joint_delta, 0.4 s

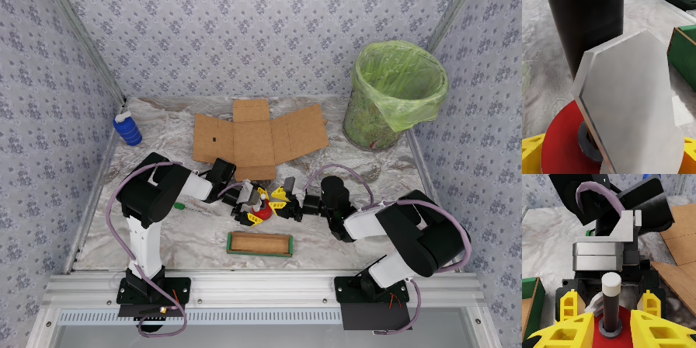R joints 30 90 17 55 -43 -11, 235 -37 101, 26 94 -23, 96 -27 -2, 23. L joints -29 118 49 11 66 58, 243 -1 14, -26 -90 -35, -96 29 -2, 70. Camera -112 -1 853, 50 0 -87, 0 -100 -1

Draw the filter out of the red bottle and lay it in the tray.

R542545531529543518501 L503536498512482506489
